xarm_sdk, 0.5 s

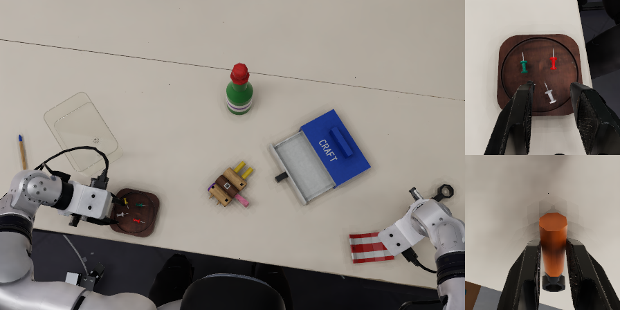R 264 -342 20, 18 -20 -96, 72 69 -1, 19. L 184 246 48, -6 -67 -74, -99 10 -1, 30. Camera 88 7 970, 25 3 -97, 14 -99 0
right.set_servo_cartesian([263.5, -342.1, 19.6, -179.5, 15.9, 134.1])
right.set_gripper_position(197)
left.set_servo_cartesian([184.3, 246.2, 48.0, -179.0, -42.3, -96.4])
left.set_gripper_position(313)

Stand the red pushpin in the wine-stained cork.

right.set_servo_cartesian([269.2, -309.9, 79.4, -179.9, 15.1, 152.8])
right.set_gripper_position(0)
left.set_servo_cartesian([176.0, 222.4, 20.8, -179.4, -42.1, -97.0])
left.set_gripper_position(204)
